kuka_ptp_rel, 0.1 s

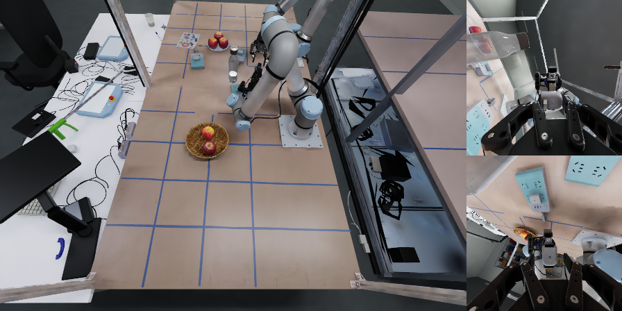R joints 105 -105 147 -168 -43 116, 272 43 241, 20 82 -54, -96 6 -26, 68. L joints -79 -122 -124 -164 34 152, 275 62 232, -18 -89 42, -21 46 87, 46. Camera 445 1128 1024, -3 -49 -87, -100 -1 4

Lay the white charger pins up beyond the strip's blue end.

R: PTP_REL {A1 0.10, A2 0.35, A3 -0.51, A4 0.72, A5 -0.73, A6 0.30}
R: GRIP(67.8)
L: PTP_REL {A1 0.78, A2 0.88, A3 -0.77, A4 2.05, A5 -0.44, A6 -2.32}
L: GRIP(6.7)
